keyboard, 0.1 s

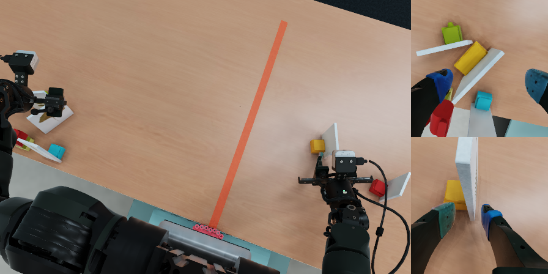R 301 878 206, 2 53 85, 100 -5 1, 25. L -372 787 317, 6 94 34, 99 -2 -11, 74. Camera 915, 0 96 28, 100 0 0

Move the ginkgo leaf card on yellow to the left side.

R> s1 z2 L> f10 w1 k1 e1 x13
